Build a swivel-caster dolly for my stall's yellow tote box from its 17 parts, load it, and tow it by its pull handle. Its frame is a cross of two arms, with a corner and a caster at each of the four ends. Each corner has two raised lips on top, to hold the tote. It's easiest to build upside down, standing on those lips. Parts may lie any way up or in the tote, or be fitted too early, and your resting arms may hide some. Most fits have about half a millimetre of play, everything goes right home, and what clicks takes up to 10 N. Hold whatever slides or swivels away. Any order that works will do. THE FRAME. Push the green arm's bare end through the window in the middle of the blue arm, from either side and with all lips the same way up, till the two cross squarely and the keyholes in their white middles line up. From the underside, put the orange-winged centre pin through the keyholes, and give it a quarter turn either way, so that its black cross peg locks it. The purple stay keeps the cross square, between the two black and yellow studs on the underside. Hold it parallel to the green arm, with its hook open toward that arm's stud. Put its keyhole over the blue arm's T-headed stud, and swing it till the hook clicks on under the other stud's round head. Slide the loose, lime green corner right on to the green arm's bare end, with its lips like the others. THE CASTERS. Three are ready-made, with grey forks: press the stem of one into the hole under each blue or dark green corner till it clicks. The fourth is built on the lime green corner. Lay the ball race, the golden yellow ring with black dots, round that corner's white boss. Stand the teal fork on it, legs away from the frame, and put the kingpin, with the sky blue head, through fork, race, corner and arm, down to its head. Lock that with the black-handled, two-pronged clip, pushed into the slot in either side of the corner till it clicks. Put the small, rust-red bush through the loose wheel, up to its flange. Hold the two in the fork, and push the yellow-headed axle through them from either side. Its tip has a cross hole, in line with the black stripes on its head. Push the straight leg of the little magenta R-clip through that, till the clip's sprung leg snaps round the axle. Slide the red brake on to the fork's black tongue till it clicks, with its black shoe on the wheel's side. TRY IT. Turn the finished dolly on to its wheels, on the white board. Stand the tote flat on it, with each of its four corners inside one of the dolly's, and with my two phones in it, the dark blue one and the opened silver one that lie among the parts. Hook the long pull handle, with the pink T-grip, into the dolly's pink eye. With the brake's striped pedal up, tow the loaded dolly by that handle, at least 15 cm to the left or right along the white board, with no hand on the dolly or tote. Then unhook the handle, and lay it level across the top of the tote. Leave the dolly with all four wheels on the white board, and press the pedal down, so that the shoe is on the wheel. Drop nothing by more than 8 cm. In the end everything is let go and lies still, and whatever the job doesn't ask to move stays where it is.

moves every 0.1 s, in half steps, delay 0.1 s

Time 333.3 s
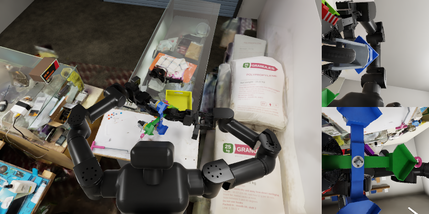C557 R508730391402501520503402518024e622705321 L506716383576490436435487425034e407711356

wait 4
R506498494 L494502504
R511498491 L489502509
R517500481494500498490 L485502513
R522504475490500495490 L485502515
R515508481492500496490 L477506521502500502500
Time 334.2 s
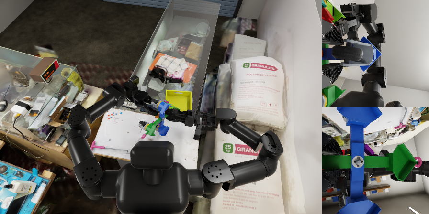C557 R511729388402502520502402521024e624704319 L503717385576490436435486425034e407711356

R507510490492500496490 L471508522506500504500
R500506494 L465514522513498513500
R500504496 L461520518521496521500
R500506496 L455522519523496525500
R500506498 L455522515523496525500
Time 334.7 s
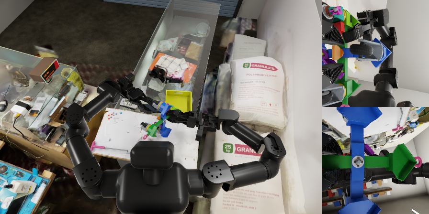C557 R512730387402504520500403524024e625703316 L495722390577506436437487423034e406707355

R500506498 L455524515523496525500
R500504498 L455524515525496526500
R500506496494500496490 L455524515525496524500
R502508494490500493490 L455524515525496524500
R507510490479502491490 L455524513525496526500
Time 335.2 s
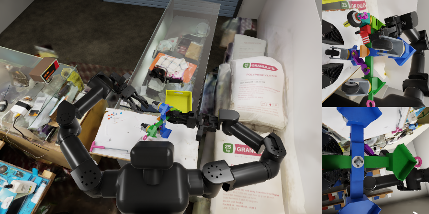C557 R512731386402508520498404528024e625702315 L481731394573540445444490418034e399699352

R509516487469504486490 L457522513523498525500
R509520483467504484490 L457522513523498523500
R509520481467504482490 L459522514523496521500
R509518481469506482490 L459520512521496521500
R509516481469508484490 L461520512521496521500
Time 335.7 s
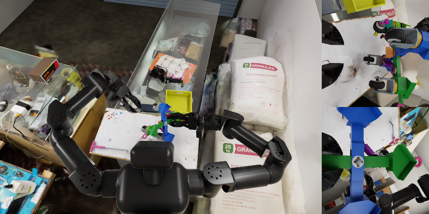C557 R515736382406529519486419556024e627700309 L470738398563566459448495414034e393693348

R507516478467510484490 L465518510519496519500
R507518478469510482490 L467516508517496517500
R507514480471510482490 L471514508517498515500
R507514480471512482490 L473514508515498515500
R509514481473512482490 L486506503508498508500
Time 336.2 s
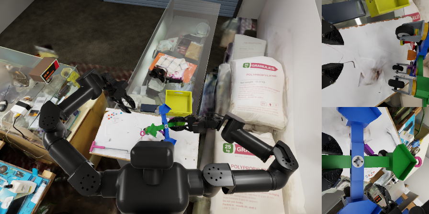C557 R518742378414549517483443580024e628698303 L462743402552581473452501412034e389689344

R507514480473512482490
R509514483473516482490
R509514483475516480490
R509514483475516480490
R507512482475516480490
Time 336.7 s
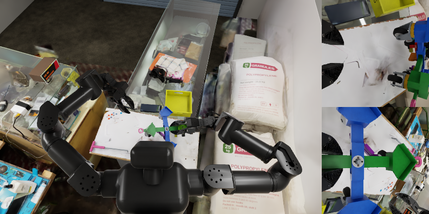C557 R521747373425565514489467594024e628696303 L461743402551582473452501412034e388689343

R507514482477518481490
R509514485479518479490
R504504494491508487490 Le502488500
R502502498493508490490 Le502488500
R508508494489514487490
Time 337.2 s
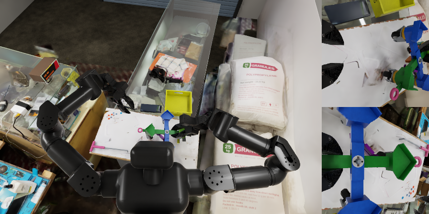C557 R523751369438578510502489599024e627694310 L461743401551582473452501412034e388688343

R506506494489512487490
R502500500496506494490
R504502504496508494490e493506524
R508506500493512490490e488504533
R504508496491512489490
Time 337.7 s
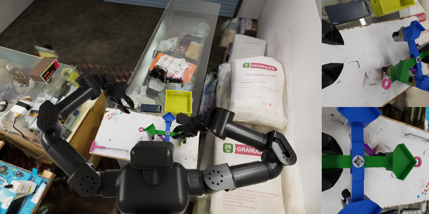C557 R525754366447584508512498599024e625693317 L461743401551582473452501412034e388687343

R504506500493512490490
R502498506496506496490
R499494510
R501496510
R502498508
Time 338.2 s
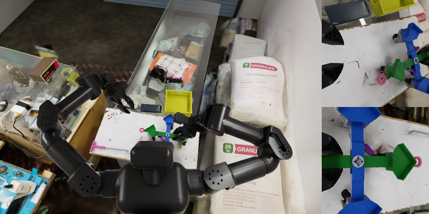C557 R525755365451587507516502599024e623693322 L461743401551582473452501412034e388687343

R502498508
R500498508
R500498504
hold
hold
